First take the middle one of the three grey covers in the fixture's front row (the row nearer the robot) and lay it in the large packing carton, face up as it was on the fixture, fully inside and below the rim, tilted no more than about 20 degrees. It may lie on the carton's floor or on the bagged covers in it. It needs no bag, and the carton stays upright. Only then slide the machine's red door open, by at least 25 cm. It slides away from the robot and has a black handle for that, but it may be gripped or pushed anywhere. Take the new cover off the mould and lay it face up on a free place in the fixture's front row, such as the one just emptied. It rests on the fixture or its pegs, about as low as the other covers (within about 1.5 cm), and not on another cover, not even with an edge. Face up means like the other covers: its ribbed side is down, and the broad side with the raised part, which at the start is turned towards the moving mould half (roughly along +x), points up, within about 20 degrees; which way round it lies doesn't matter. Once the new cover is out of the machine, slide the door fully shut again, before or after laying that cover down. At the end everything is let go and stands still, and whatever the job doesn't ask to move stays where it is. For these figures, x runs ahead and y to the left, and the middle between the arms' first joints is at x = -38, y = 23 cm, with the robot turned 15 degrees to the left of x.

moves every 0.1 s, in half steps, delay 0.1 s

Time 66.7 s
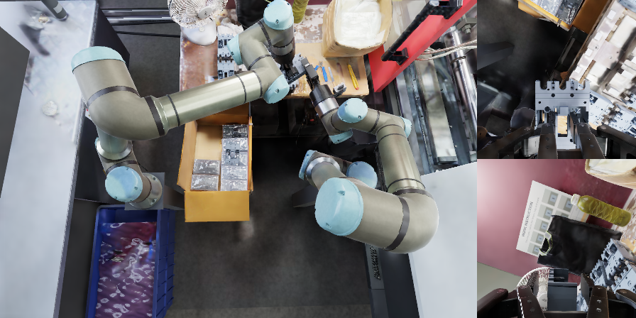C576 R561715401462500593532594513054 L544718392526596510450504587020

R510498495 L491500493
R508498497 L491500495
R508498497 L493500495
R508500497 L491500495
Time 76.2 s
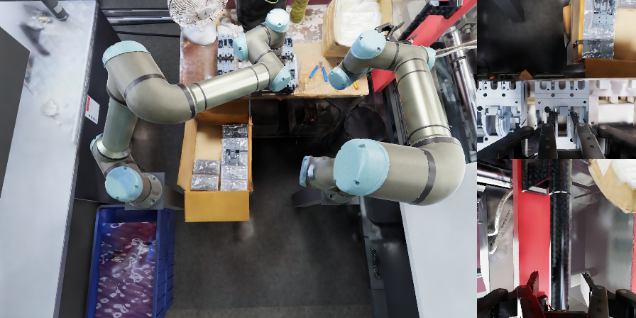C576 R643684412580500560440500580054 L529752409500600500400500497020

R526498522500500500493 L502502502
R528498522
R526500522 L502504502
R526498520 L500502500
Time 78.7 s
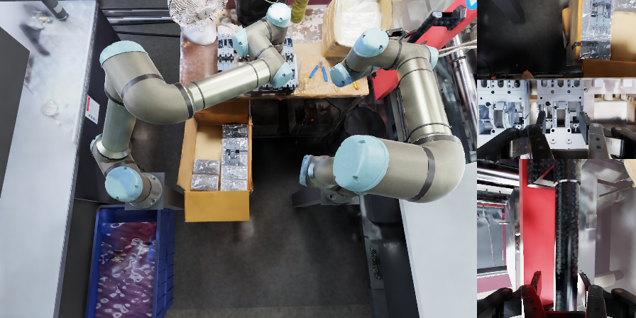C576 R651684403589500546454500589048 L529746409500600500400500497045

R503502468500510500500 L500470500
R503502468500512500500 L500468500
R503500468500512500500 L502468502
R503500466500512500500 L502464502
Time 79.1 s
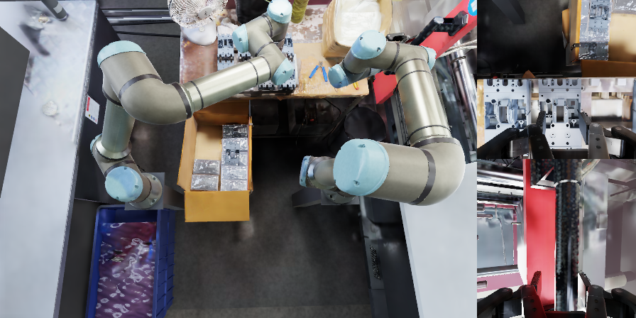C576 R651684397592500540460500592048 L529741409500600500400500497045

R503500470500510500500 L502470502
R503500468500510500500 L500468500
R503500468500510500500 L502468502
R503500464500512500500 L502466502
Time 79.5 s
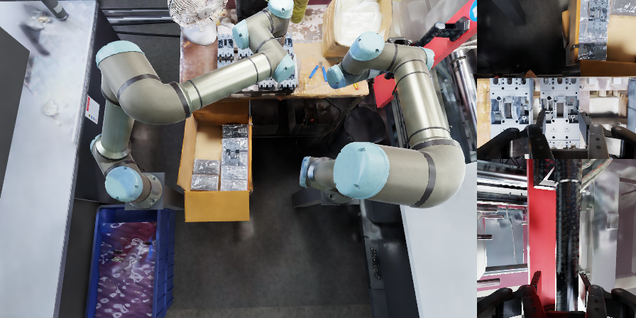C576 R652684392594500534466500594048 L529737409500600500400500497045

R501500468500510500500 L502468502
R501500472498510500500 L500470500
R502500474498508500500 L500472500
R502500476500508500500 L500474500
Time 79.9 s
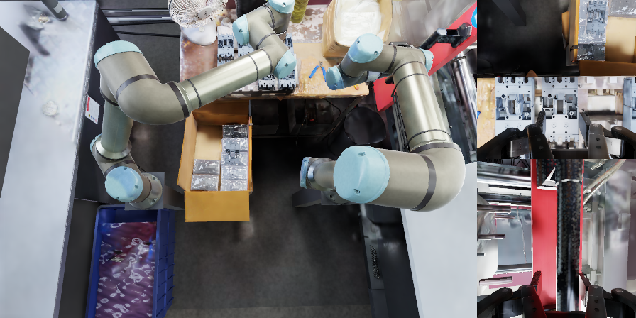C576 R652684387596500528472501596048 L529733409500600500400500497045

R502500478500508500500 L502476502
R500500480500508500500 L502478502
R500500482500506500500 L502480502
R501500488 L500484500
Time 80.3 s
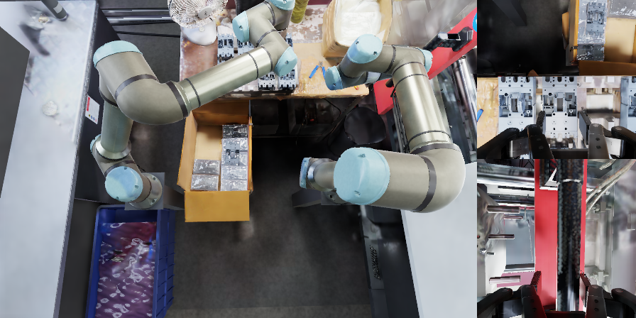C576 R652684383597500524476501597048 L529730409500600500400500497045

R501500488500504500500 L500486500
R501500488 L500490500
R501500486500506500500 L502492502
R501500490 L502492502
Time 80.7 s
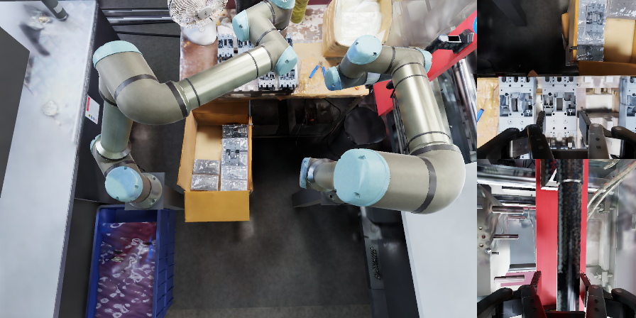C576 R652684381598500522478501598048 L529729409500600500400500497045

R501500490 L500494502
R501500490500504500500
R501500490
R501500490
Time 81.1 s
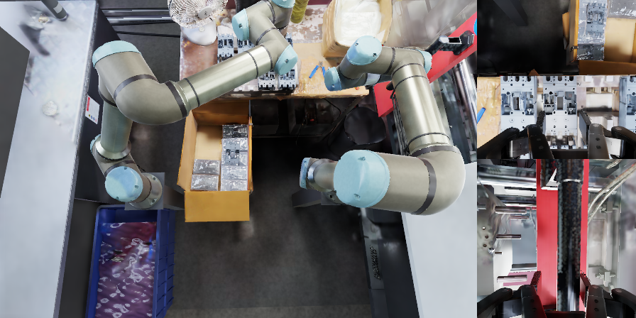C576 R652684379598500520480500598048 L529728409500600500400500497045

R501500494
R501500492500502500500
R501500492
R501500492500504500500
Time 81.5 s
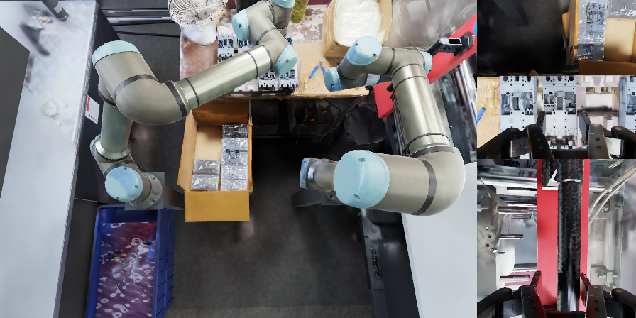C576 R652684378598500519481500598048 L529728409500600500400500497045

R501500492
R501500492
R499500494500502500500
R499500492
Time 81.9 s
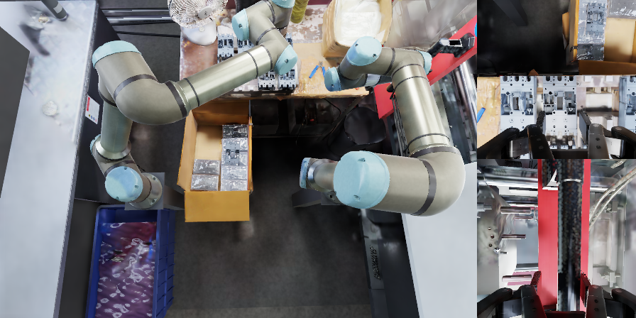C576 R653684377598500518482500598048 L529728409500600500400500497045

R499500492500504500500
R501500494
R502500496
hold
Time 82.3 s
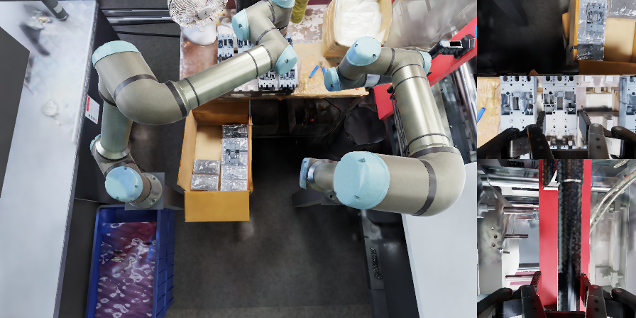C576 R652684376599500517483500599048 L529728409500600500400500497045

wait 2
R499500492500502500500
R501500486500504500500
R502500474500508500500
R501500470500510500500
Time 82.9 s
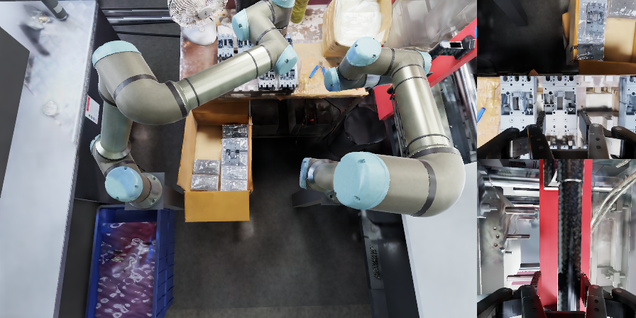C576 R653684375599500515485500599048 L529728409500600500400500497045

R502500474498510500500
R500500474498510500500
R500500474500508500500
R501500466500510500500
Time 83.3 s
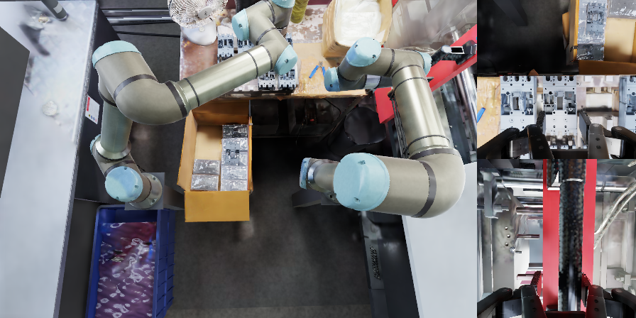C576 R653684370600500509491501600048 L529728409500600500400500497045

R501500470500510500500
R501500470500510500500
R501500468500510500500
R501500466500512500500
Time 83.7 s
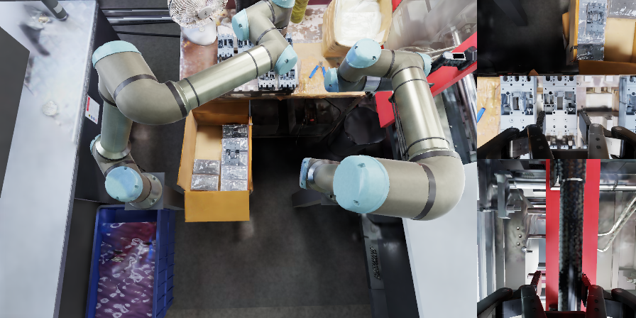C576 R653684364600500503497501600048 L529728409500600500400500497045

R501500468500512500500
R501502470500510500500
R501500470500510500500
R501500464500512500500
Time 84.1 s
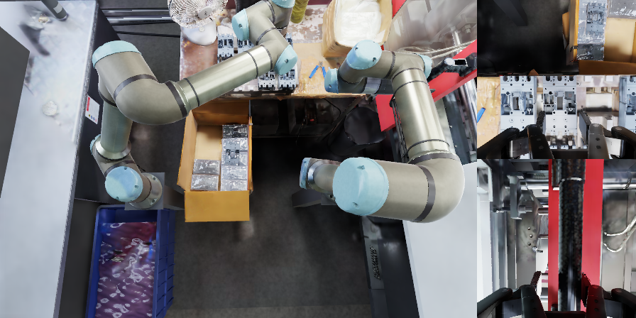C576 R653684359600500497503501600048 L529728409500600500400500497045

R501500468500510500500
R501502470500508500500
R501502468500510500500
R500502462500512500500
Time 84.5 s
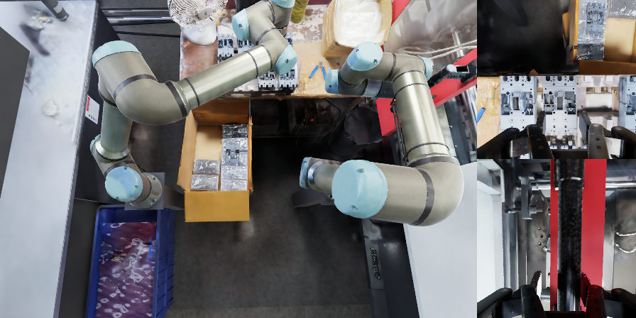C576 R653684353600500491509500600048 L529728409500600500400500497045

R499500468500510500500
R499500470500510500500
R501500470500510500500
R501500464500512500500
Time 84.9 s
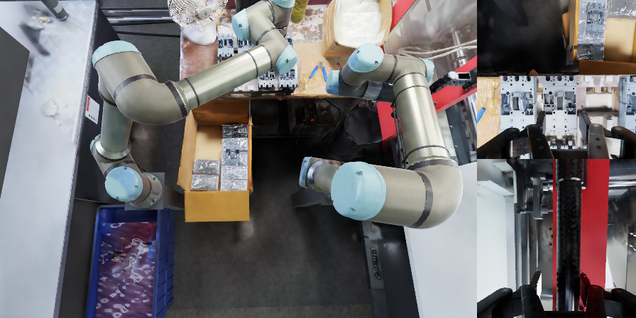C576 R653684348599500484516500599048 L529728409500600500400500497045

R501500468498510500500
R499500470498510500500
R501502468500510500500
R501502464500512500500
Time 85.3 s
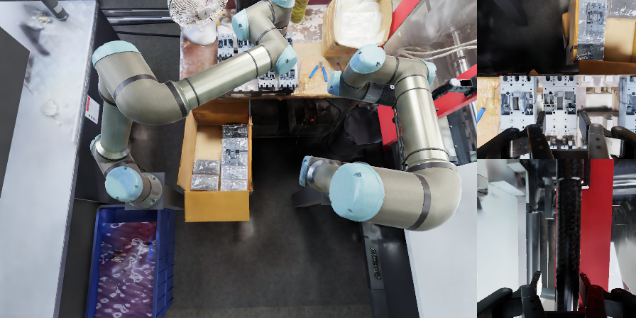C576 R653684342597500478522501597048 L529728409500600500400500497045

R501502468500510500500
R499500470500510500500
R499500470500510500500
R499500464500512500500
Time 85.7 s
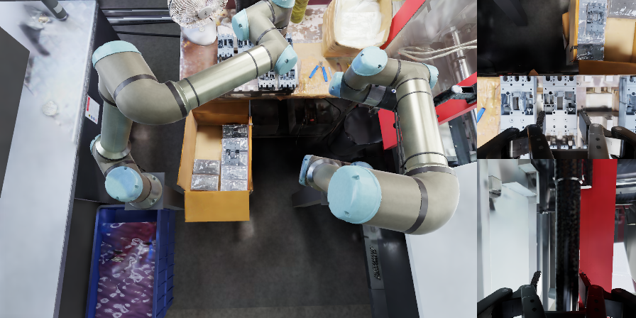C576 R654684336596500471529500596048 L529728409500600500400500497045

R499500470500510500500
R501500470500510500500
R501500468498510500500
R501500464498512500500
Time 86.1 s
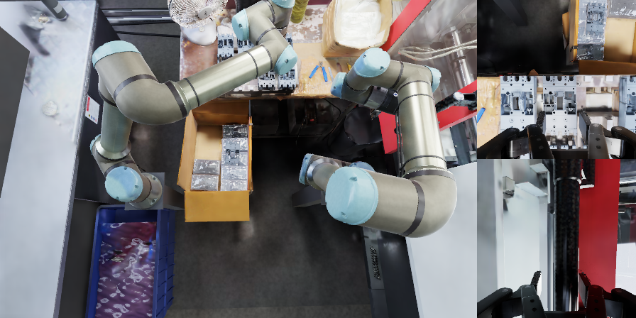C576 R654684331594500465535500594048 L529728409500600500400500497045

R499502468500510500500
R499502470500510500500
R499502470500510500500
R499500464500512500500
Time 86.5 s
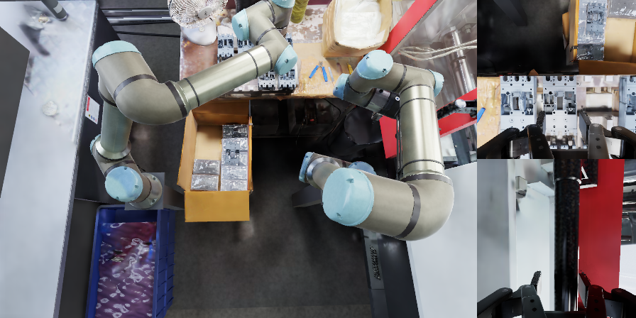C576 R654684325591499459541501591048 L529728409500600500400500497045

R499500470500510500500
R499500470500510500500
R499500470498510500500
R499500464500512500500
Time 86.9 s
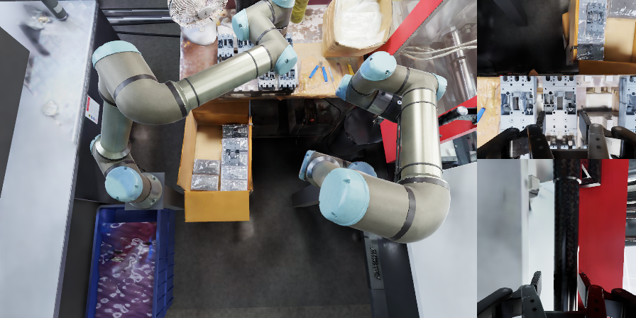C576 R654684320588499453547501588048 L529728409500600500400500497045

R499500468500510500500
R499500470500510500500
R499502470500510500500
R499502466500512500500
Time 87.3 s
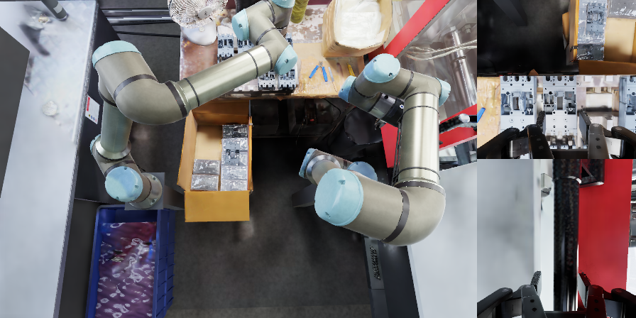C576 R654684314585499448552500585048 L529728409500600500400500497045

R499502468500510500500
R499500472498510500500
R500500474500508500500
R500500474500508500500
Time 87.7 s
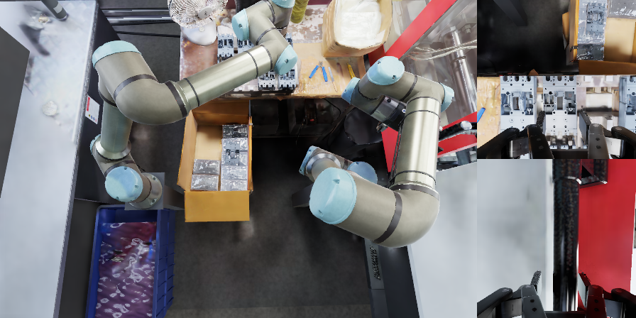C576 R654684308582499442558500582048 L529728409500600500400500497045

R498500476500508500500
R498500480498508500500
R499500486
R499502486
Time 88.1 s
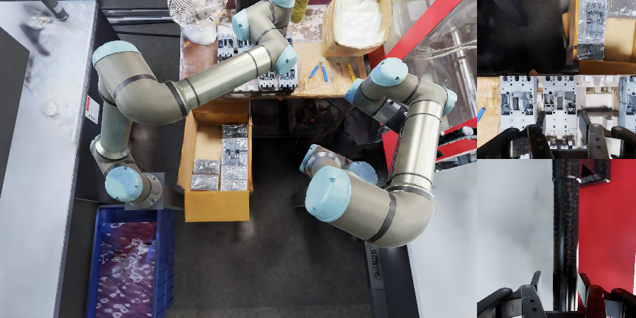C576 R653684305579499438562501579048 L529728409500600500400500497045

R501502486500504500500
R501502484
R499500484500506500500
R499500488
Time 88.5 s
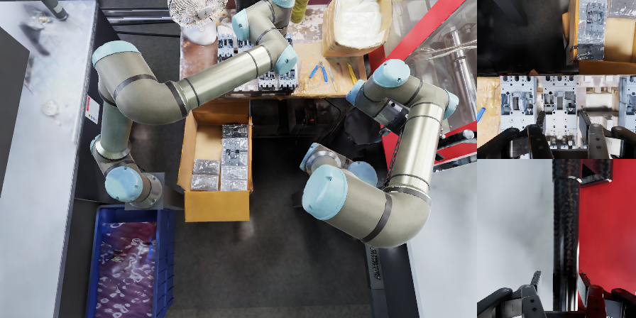C576 R654684302577499437563501577048 L529728409500600500400500497045

R499500488500504500500
R499500488
R499500492500504500500
R499500494
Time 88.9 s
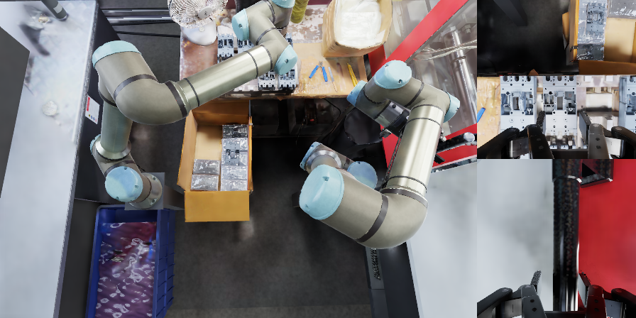C576 R653684300576499435565500576048 L529728409500600500400500497045

R499500494
R499500494
R499500492500502500500
R499500492
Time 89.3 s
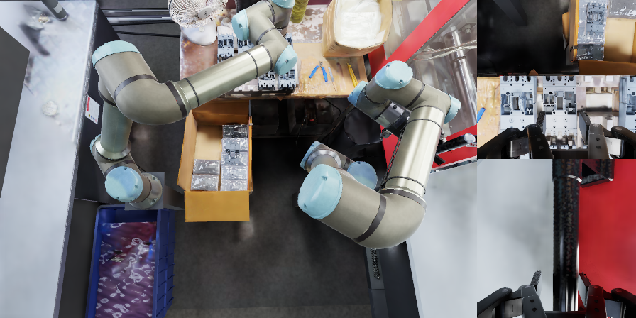C576 R653684299575499434566500575048 L529728409500600500400500497045

R499500492500504502500
R499502494
R499502494
R497500494
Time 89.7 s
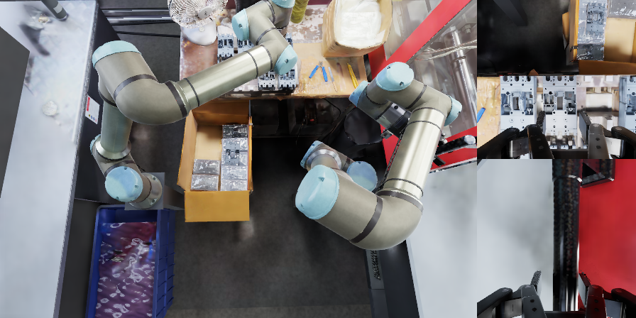C576 R654684298574500433567501574048 L529728409500600500400500497045

R497500494500502500500
R497500494
R499500492500504500500
R499500492
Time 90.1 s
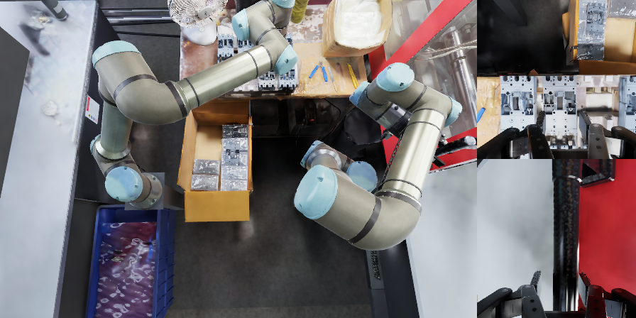C576 R653684297574500433567500574048 L529728409500600500400500497045

R499500492
hold
hold
hold
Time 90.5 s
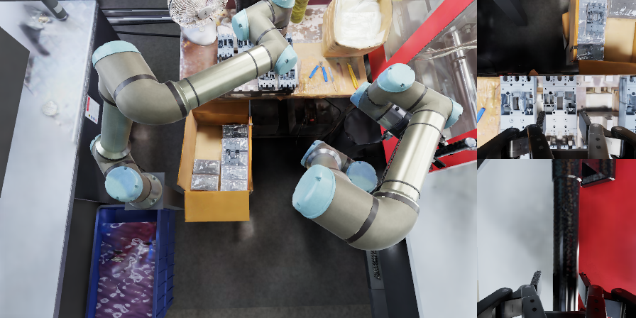C576 R653684296573500432568500573048 L529728409500600500400500497045

hold
R499502508498502500509
R497502516498502500509
R490500523500500500518
R482498524502498500509
R478498524500500500508
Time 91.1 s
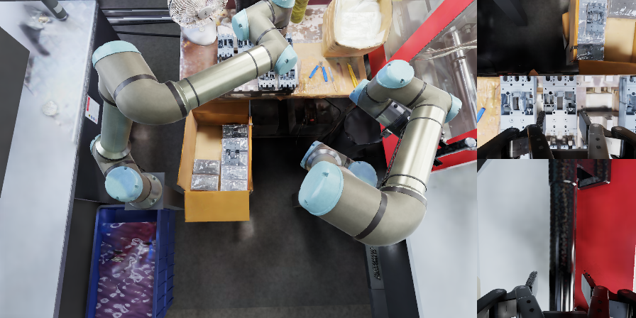C576 R652684299573500431569501573061 L529728409500600500400500497045

R478500524
R478500524
R478500522
R487500515
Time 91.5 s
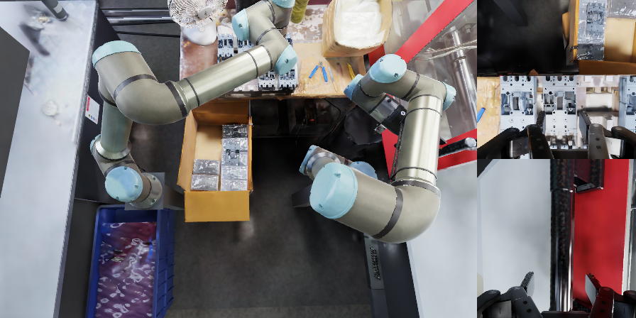C576 R648684303572499431569501572065 L529728409500600500400500497045

R489500513
R489500515
R484498518
R485498515
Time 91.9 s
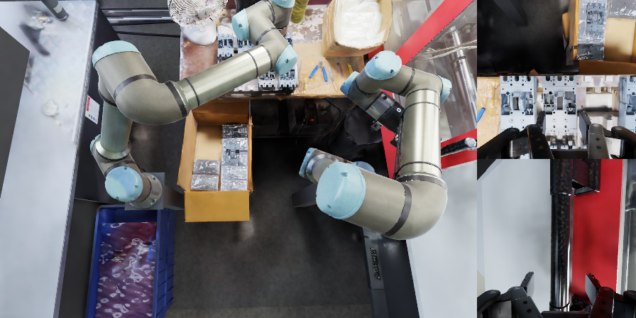C576 R645684305572499431569501572065 L529728409500600500400500497045

R487500513
R489500513
R491500513
R491500511
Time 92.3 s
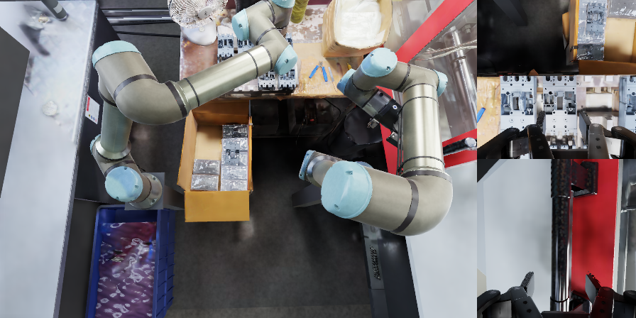C576 R643684308572499431569501572065 L529728409500600500400500497045

R493500511
R493500509
R495500509
R495500509
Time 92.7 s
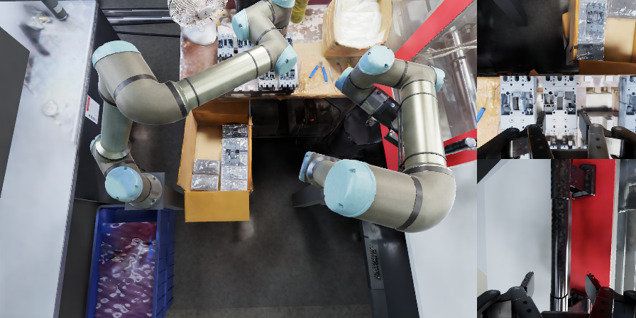C576 R641684309572499431569501572065 L529728409500600500400500497045

R495500509
R495498507
R497500506
R497500506
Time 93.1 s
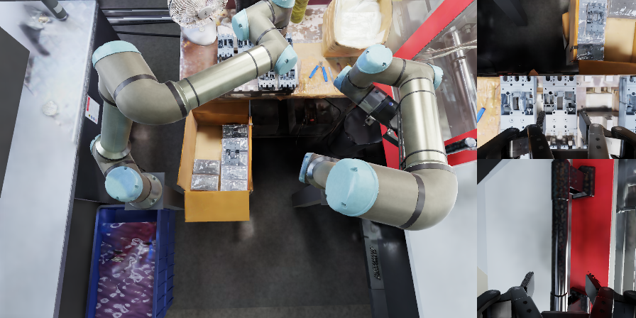C576 R640684310572499431569501572065 L529728409500600500400500497045

R497500506
R496498504
R497500506
R497500506
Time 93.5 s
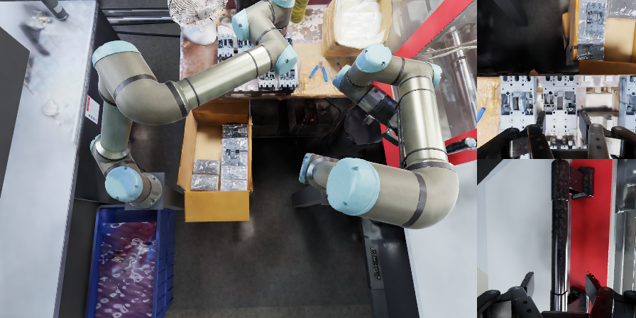C576 R640684311572499431569501572065 L529728409500600500400500497045

R497500506
R496500504
R497500506
R497500506
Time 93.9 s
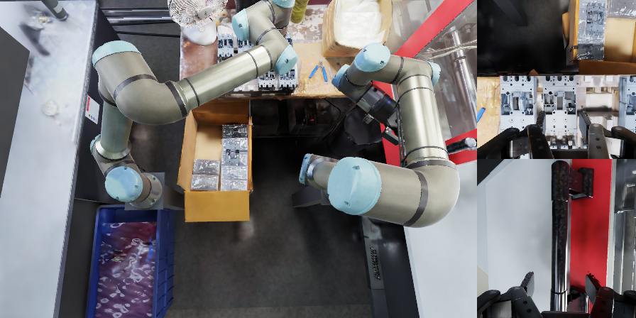C576 R639684311572499431569501572065 L529728409500600500400500497045

R499500506
R498500502
hold
hold
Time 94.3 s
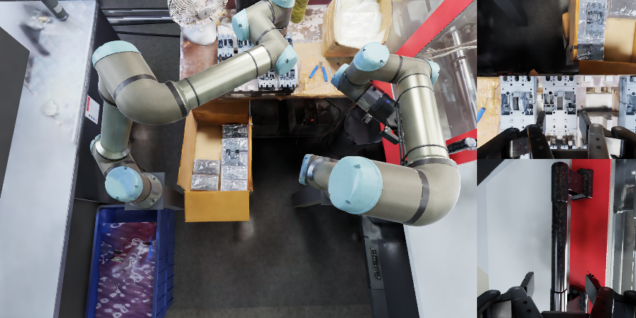C576 R639684312572499431569501572065 L529728409500600500400500497045

hold
hold
hold
hold
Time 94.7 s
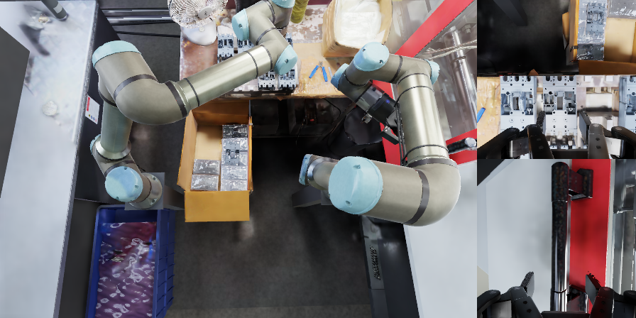C576 R638684312572499431569501572065 L529728409500600500400500497045

hold
hold
hold
hold
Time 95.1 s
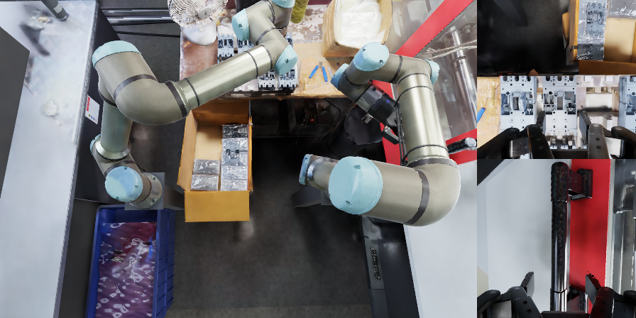C576 R639684312572499431569501572065 L529728409500600500400500497045

hold
hold
hold
